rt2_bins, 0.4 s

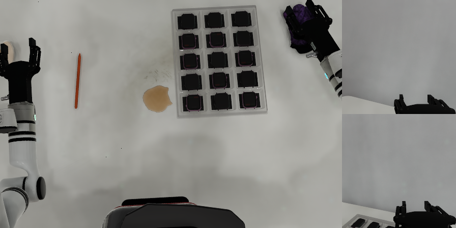R 531 -333 159, 94 31 -16, 31 -95 -4, 46. L 484 317 141, 100 7 -1, 7 -98 19, 62. Camera 96 -9 1033, 23 -1 -97, -6 -100 0

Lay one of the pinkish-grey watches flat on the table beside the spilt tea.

0 131 150 118 113 164 168 72 128 128 128 128 128 128 0
